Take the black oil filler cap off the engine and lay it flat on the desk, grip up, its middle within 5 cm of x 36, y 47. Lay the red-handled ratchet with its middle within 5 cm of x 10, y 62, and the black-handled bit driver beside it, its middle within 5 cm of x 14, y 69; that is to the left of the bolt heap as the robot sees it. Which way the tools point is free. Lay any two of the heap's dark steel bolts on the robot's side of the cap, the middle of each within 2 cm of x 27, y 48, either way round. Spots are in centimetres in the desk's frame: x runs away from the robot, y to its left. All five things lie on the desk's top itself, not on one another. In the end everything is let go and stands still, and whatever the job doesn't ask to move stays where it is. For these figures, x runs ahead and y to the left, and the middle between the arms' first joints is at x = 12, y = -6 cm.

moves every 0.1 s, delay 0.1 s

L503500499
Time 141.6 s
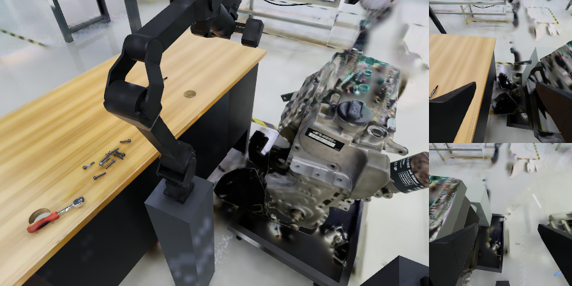C546 R658584366534566567589500454086 L516578432535563570590500456087

L512498497498501499500
L524496492495503498500
L535494487493504498500
L545494481491504498500
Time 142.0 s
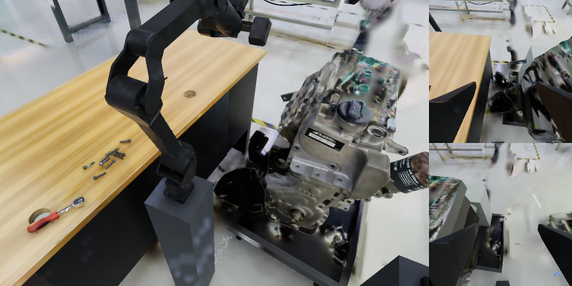C546 R658584366534566567589500454086 L523577430538565566588496453086

L552494474490504498500
L557493466489505499500
L558494457489506500500
L558495450490506501500
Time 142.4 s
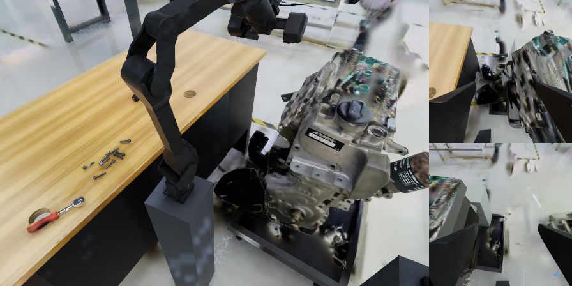C546 R658584366534566567589500454086 L544575418543573553585488449086

L555496443491505501500
L550497438492505502500
L543498434494505503500
L536498434495504503500
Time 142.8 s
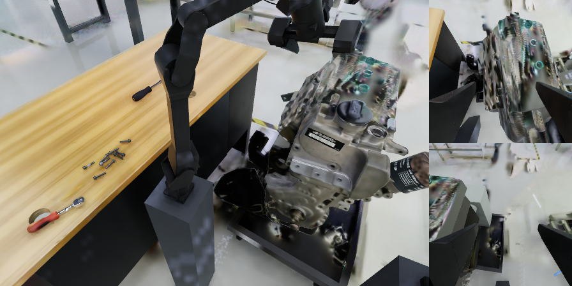C546 R658584366534566567589500454086 L566574396544580541581484444086

L528499437497504502500
L521501444498504502500
L514501452499503502500
L509500465499502501500
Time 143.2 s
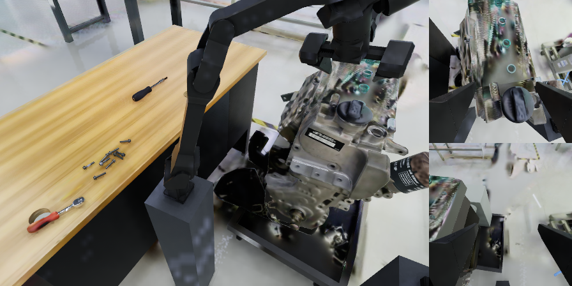C546 R658584366534566567589500454086 L577574371543583535579485440086

L504500479
L502500492
hold
hold
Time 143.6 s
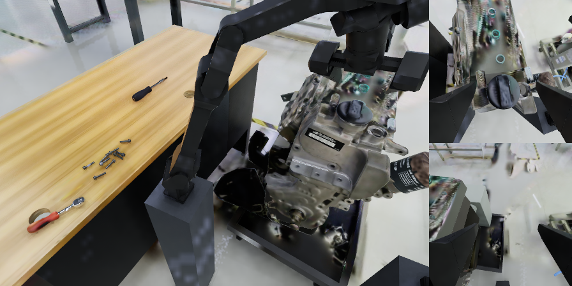C546 R658584366534566567589500454086 L579574364543584534578485439086

hold
hold
L500504498499497500467
L501508495497493500467
L501511495497492500481
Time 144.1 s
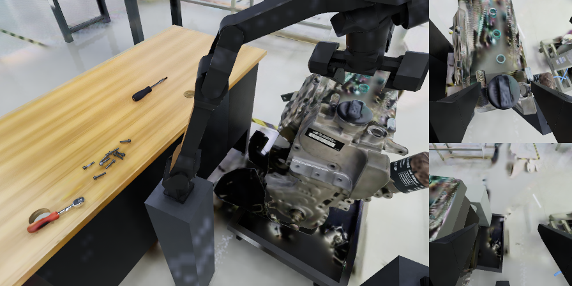C546 R658584366534566567589500454086 L579575364542584535580484442061

L501511494497493499500
L501512496498494501500
L501511497498496503500
L500512499499498504500
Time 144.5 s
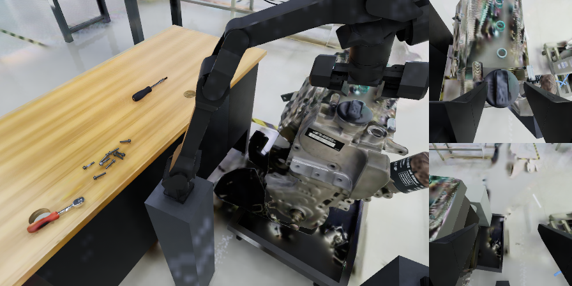C546 R658584366534566567589500454086 L579579362538585536585483450052

L500512499499499503500
L500511500499500504500
L500510500499500504500
L500507500
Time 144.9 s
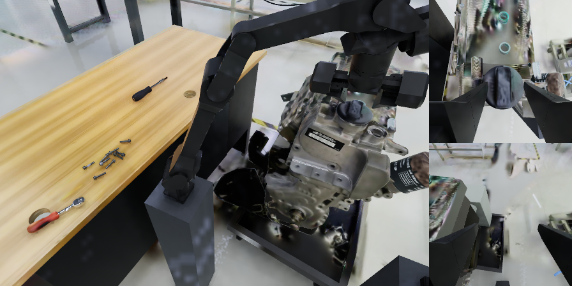C546 R658584366534566567589500454086 L579584361533588535586487451052

L500505499
L500503500500500501460
L500501500500500501460
L500501499500500500461
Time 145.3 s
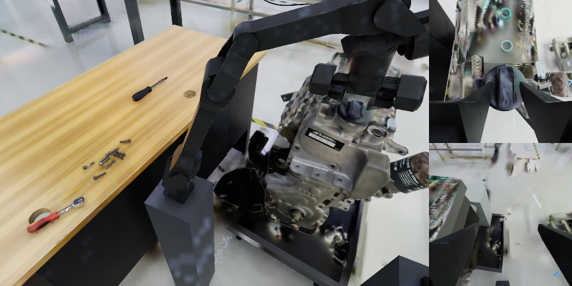C546 R658584366534566567589500454086 L579585362531588535587489452031

L501501499500500499478
L501501499500500500479
L501501499500500500479
L501500499500500500479
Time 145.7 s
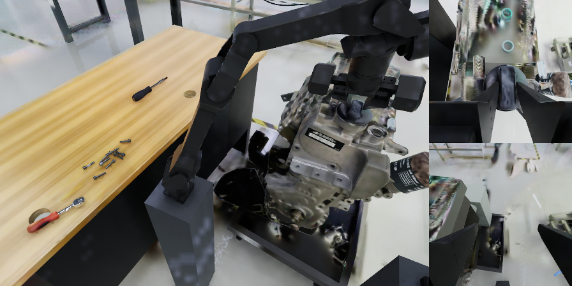C546 R658584366534566567589500454086 L579585362531588536587489452021

L500495500500500498490
L501489500500500496490
L501485500500500495490
L501482500500500493490
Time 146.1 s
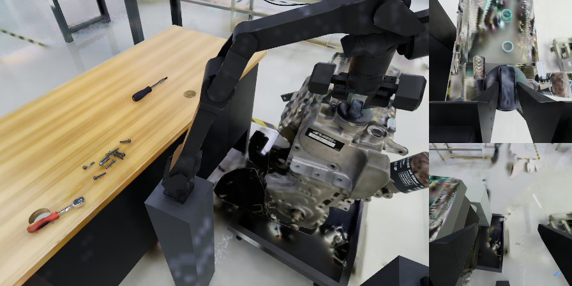C546 R658584366534566567589500454086 L579584362533588536586487451021

L500484500500500494490
L499485501501500495490
L499484501501500495490
L499484501501500495490
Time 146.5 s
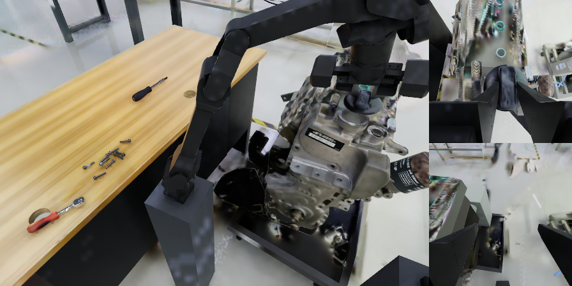C546 R658584366534566567589500454086 L580577361540584535585480451021

L499490501500499497490
L498496501
hold
hold
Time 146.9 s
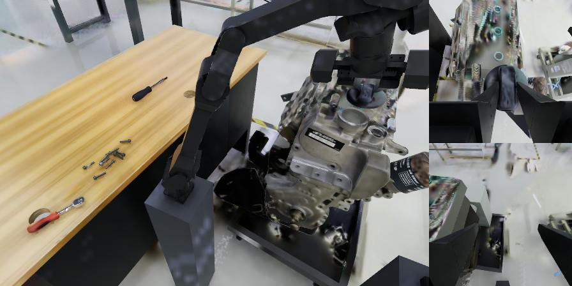C546 R658584366534566567589500454086 L580574361543583536584477451021

L500500503
L499502511501498500490
L498506522501496501490
L497509534500493502490
L494511544500491502490
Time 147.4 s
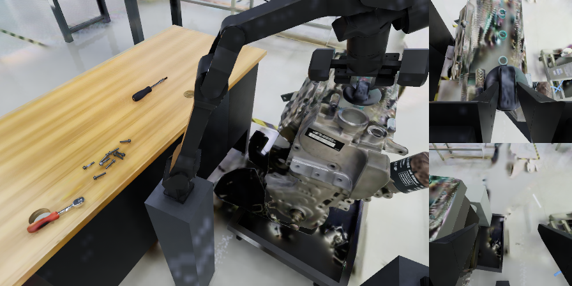C546 R658584366534566567589500454086 L579576367541583538586478455021

L489514553500489501490
L484518560500488502490
L477521566500487502490
L469523571500485502490
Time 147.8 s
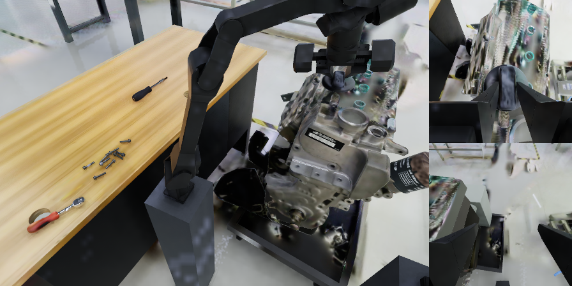C546 R658584366534566567589500454086 L574582389533584543593480469021

L460526573500484503490
L450527572499483503490
L441530568499483502490
L432532564499482502490
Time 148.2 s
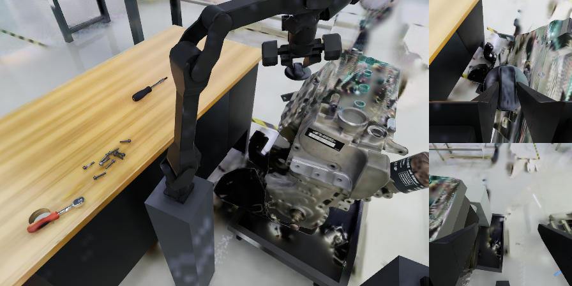C546 R658584366534566567589500454086 L556593417519585548598483491021

L424533557499481502490
L418533548499481502490
L414534538499482502490
L412534527499482502490
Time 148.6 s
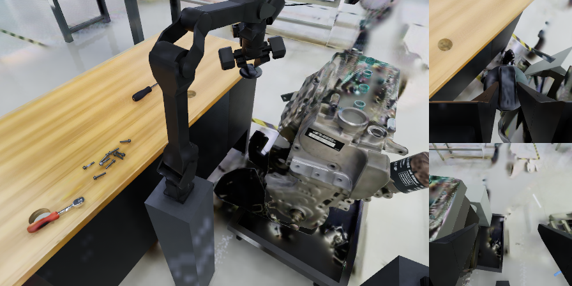C546 R658584366534566567589500454086 L525606438505587550597485517021

L412534517498483501490
L415533507499483501490
L420531498499484501490
L426530490499485501490
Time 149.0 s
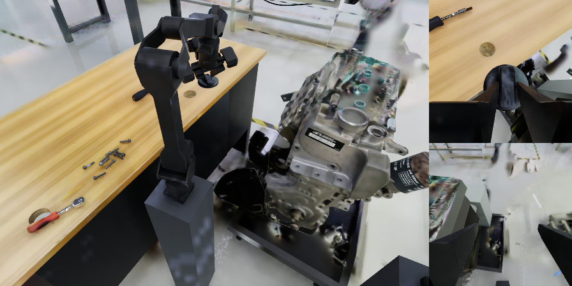C546 R658584366534566567589500454086 L491620443492588548591487540021

L434527485499486501490
L442525481499487501490
L451521480499489501490
L461518480499491500490
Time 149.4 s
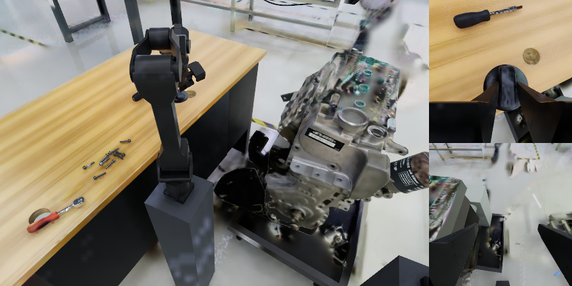C546 R658584366534566567589500454086 L465631436482588544581488557021

L471514483500493500490
L479510486500495500490
L488506492500497500490
L495502497
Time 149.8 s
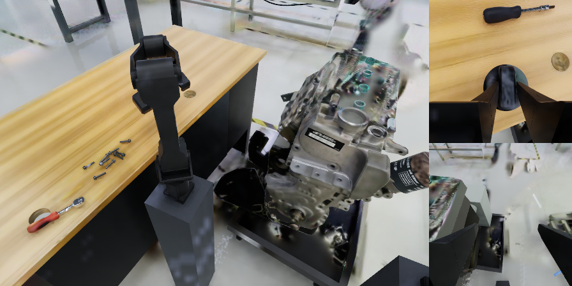C546 R658584366534566567589500454086 L455636430478588542576488564021

hold
hold
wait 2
L500505499
L500510499
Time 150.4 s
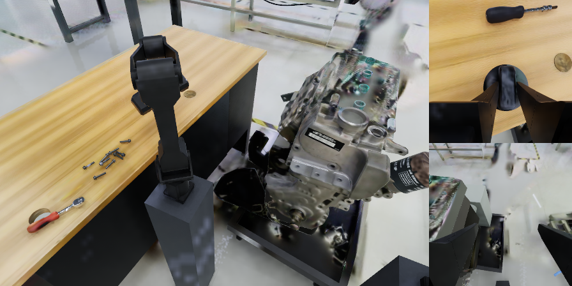C546 R658584366534566567589500454086 L454636430478588542575488565021

L500513498
L500513499
L500513500
L500514500
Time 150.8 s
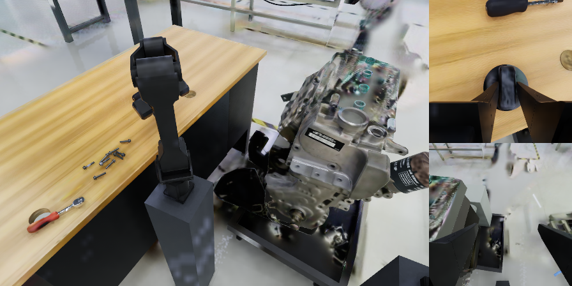C546 R658584366534566567589500454086 L454641429478588542575488565021

L500508500
L500506499
L500507500
L500508500
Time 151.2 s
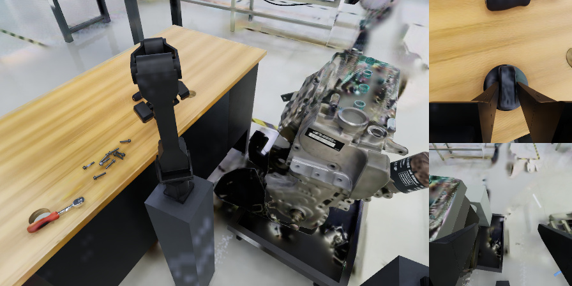C546 R658584366534566567589500454086 L454644429478588542575488565021

L500505500
L500503499499500500521
L500502499499500500521
L500500500499500500520
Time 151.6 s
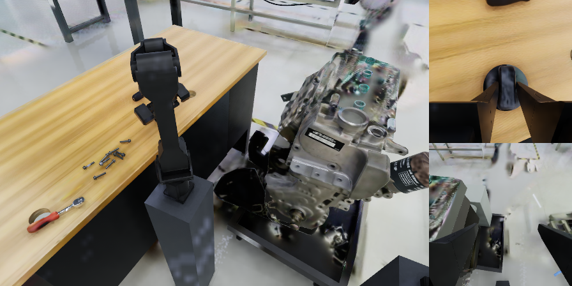C546 R658584366534566567589500454086 L454646429478588541575488565032

hold
L500494500
L500489500
L500485500
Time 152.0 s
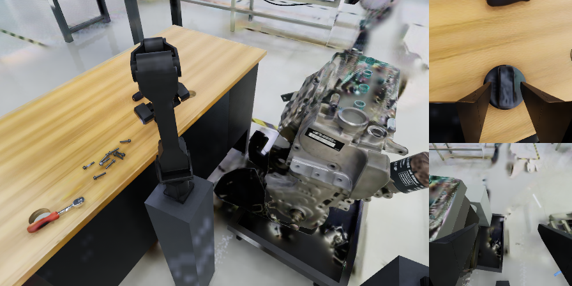C546 R658584366534566567589500454086 L454645429478589541575489565042

L500484500
L500484500500500500506
L500485501500500500506
L500491501
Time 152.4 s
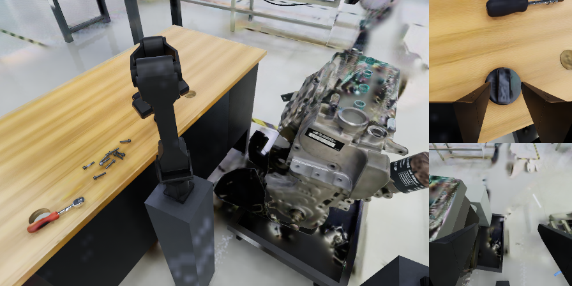C546 R658584366534566567589500454086 L454639429478589541575489565046

L500497500
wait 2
L500499501500501501500
L498497505499503502500
L496495510496507502500
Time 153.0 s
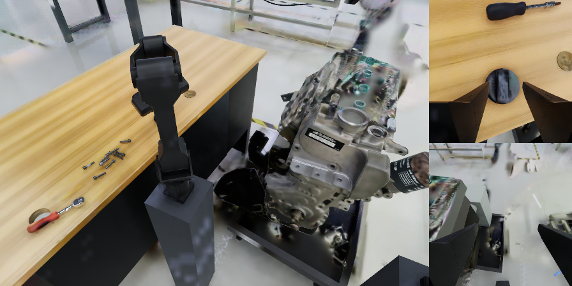C546 R658584366534566567589500454086 L454637430478589541576489564048

L495493515494510503500
L493492520493513504500
L492492523492516504500
L490491526491519504500
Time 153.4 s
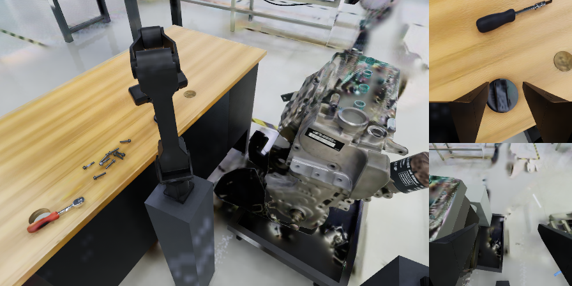C546 R658584366534566567589500454086 L452635436480591536585497553048

L488493528489521505500
L487494529489523505500
L486496529489524504500
L484499527489525503500
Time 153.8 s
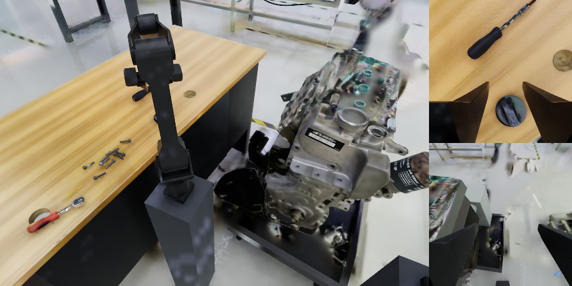C546 R658584366534566567589500454086 L446632448485595528596508525048

L484500526490525502500
L484503524491525502500
L485505522491525501500
L486507519492525500500
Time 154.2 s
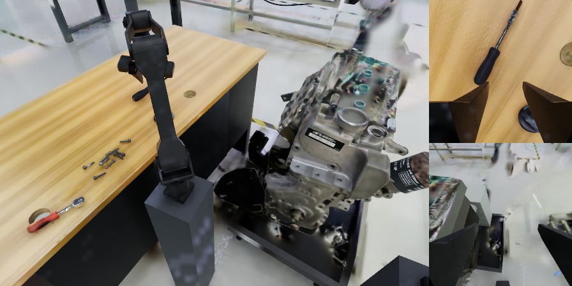C546 R658584366534566567589500454086 L440633458491598519599511489048

L486507515493523499500
L488509513494521499500
L489509510495519499500
L491508507496516499500
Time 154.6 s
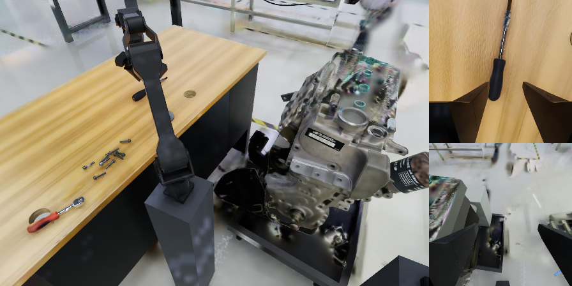C546 R658584366534566567589500454086 L434636464498599512591507459048

L493507505497513499500
L495506503498509499500
L497504502499506499500
L499502501
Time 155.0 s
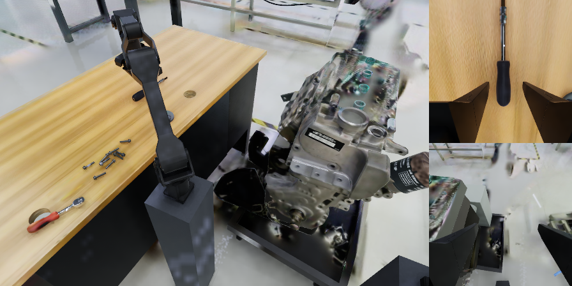C546 R658584366534566567589500454086 L432639466502600509583503445048

hold
hold
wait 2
L501506502500499500500
L500511503500498500500
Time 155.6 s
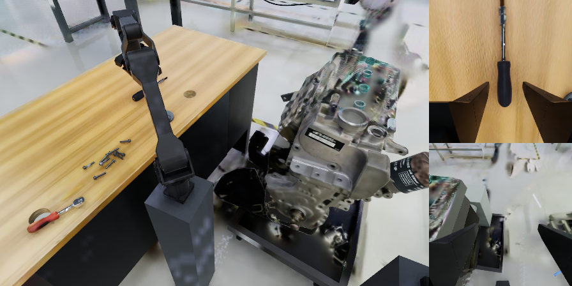C546 R658584366534566567589500454086 L432639466502600509582503443048

L501514504500498500500
L500514503
L501509501
L500508501
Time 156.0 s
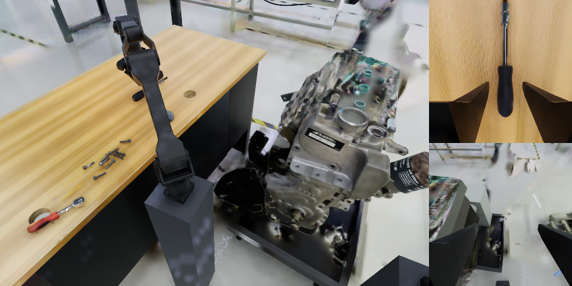C546 R658584366534566567589500454086 L432644467502600509584503445048

L501509502500499500500
L500509501
L501509500
L500508501
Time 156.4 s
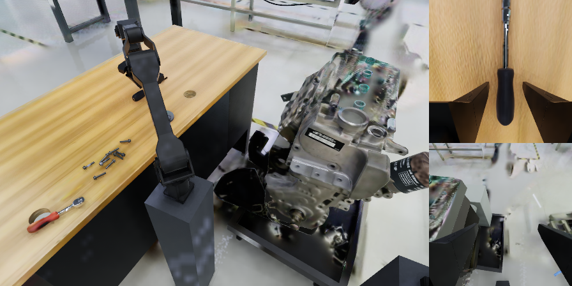C546 R658584366534566567589500454086 L432647468502600509584503446048

L500505501
L500503500
L500504500
L500502500500500500460
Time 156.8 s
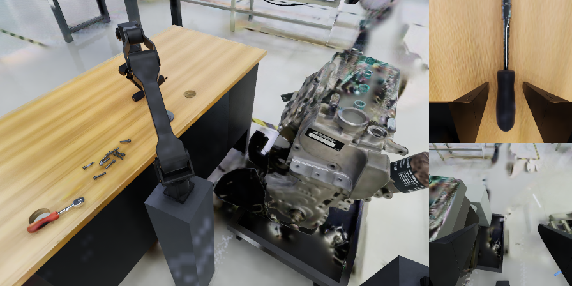C546 R658584366534566567589500454086 L432649468502600509584503446048

L500500500500500500460
L500500500500500500467
L500500500499500500478
L500500500499500500478
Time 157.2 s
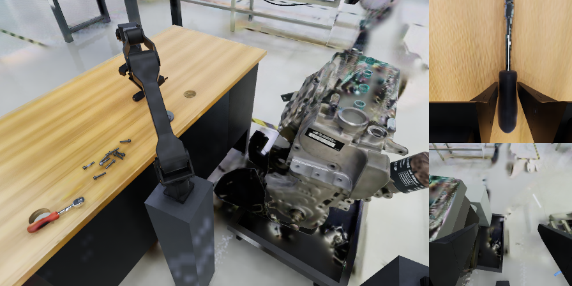C546 R658584366534566567589500454086 L432649468502600509584503446023

L501500500500500500478
L500496500
L500492500
L500488500
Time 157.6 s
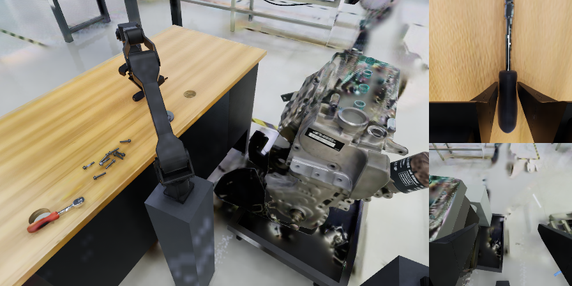C546 R658584366534566567589500454086 L432649468502600508584503446023

L500487500
L500487500
L500486500
L500492500
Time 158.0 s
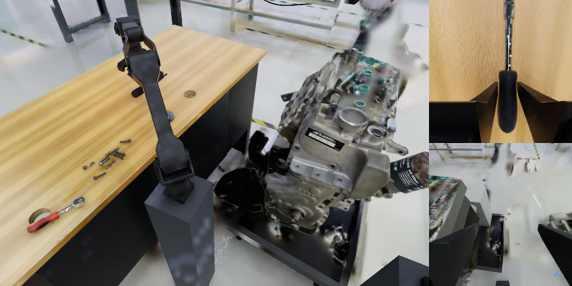C546 R658584366534566567589500454086 L432644468502600508584503446023

L500497500
hold
hold
hold
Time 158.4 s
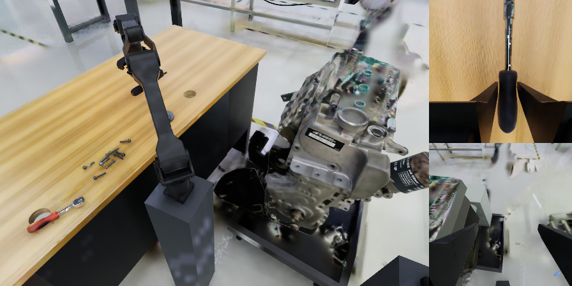C546 R658584366534566567589500454086 L432643468502600508584503446023

hold
L497499499500498500490
L490500494500493500490
L479500487500485499490
L469499479499478499490
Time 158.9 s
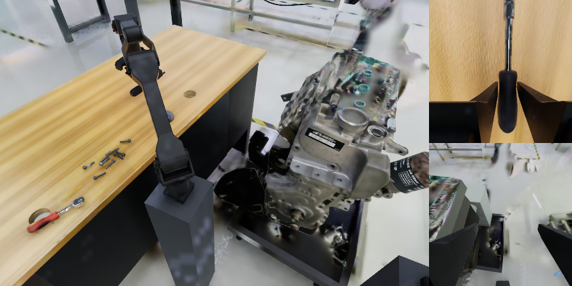C546 R658584366534566567589500454086 L430643466502600508587502451023

L462499472499472499490
L458500465499467500490
L456501458500462500490
L455500452500459500490
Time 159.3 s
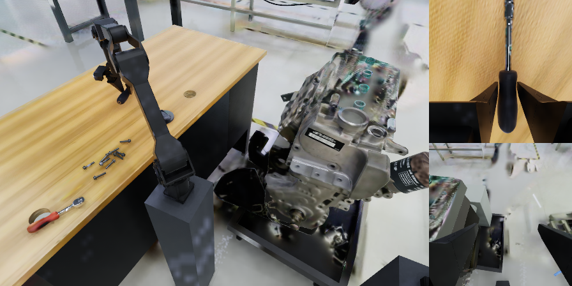C546 R658584366534566567589500454086 L415643454499600507599502490023

L457500447500458499490
L461501444500457499490
L466502442500457500490
L471502443501458500490
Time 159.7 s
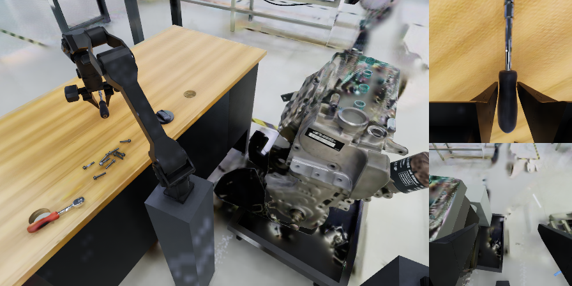C546 R658584366534566567589500454086 L398643432496600504588502548023

L477503445501461500490
L482503449501464500490
L487503455500469501490
L492502463500475501490
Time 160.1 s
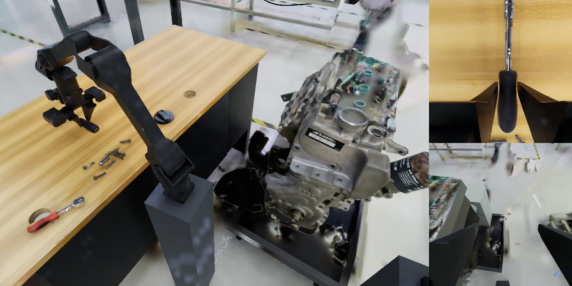C546 R658584366534566567589500454086 L390644410493600501552502586023

L495501472501481500490
L497501484501489500490
L499501494500495500490
hold
